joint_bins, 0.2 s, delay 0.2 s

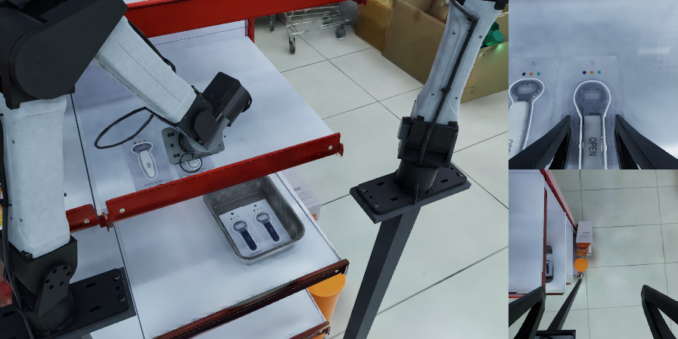R joints -40 91 111 -88 -17 -37, 277 -481 647, 46 0 -89, 0 -100 0, 98. L joints -62 108 50 -6 -40 -52, 268 32 358, 73 1 -68, -1 -100 -2, 45. Camera -377 169 915, 66 -29 -70, -40 -92 0

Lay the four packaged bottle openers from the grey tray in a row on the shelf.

128 128 128 128 128 128 255 115 119 135 96 123 111 120
